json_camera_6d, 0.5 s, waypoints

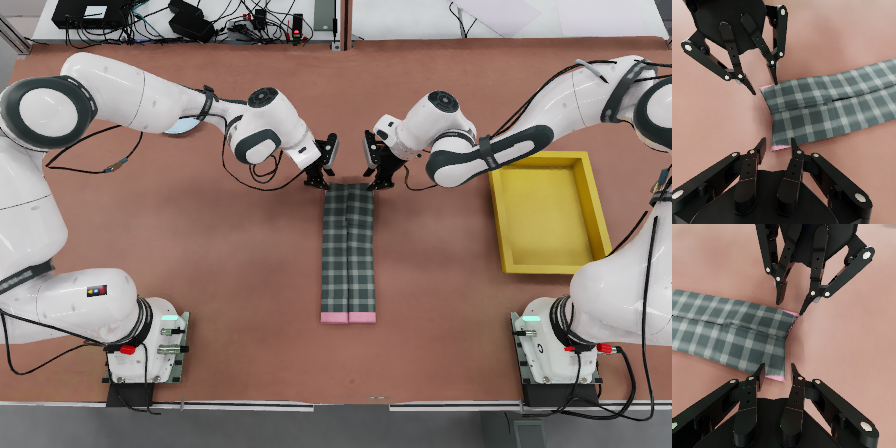R 100 -128 1106, -40 41 82, -20 -91 36, 44. L -24 -130 1100, 40 43 81, -27 90 -34, 44. Camera 1038, -1 -36 -93
{"right": {"position": [0.100, -0.128, 1.106], "rotation": [-0.894, 0.021, -0.448, -0.201, -0.911, 0.360], "gripper": 0.044}, "left": {"position": [-0.024, -0.130, 1.100], "rotation": [0.874, 0.082, -0.480, -0.273, 0.899, -0.343], "gripper": 0.044}}

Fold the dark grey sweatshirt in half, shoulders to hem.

{"right": {"position": [0.091, -0.124, 1.129], "rotation": [-0.890, 0.024, -0.455, -0.207, -0.911, 0.356], "gripper": 0.044}, "left": {"position": [-0.011, -0.127, 1.129], "rotation": [0.867, 0.080, -0.492, -0.276, 0.899, -0.339], "gripper": 0.043}}
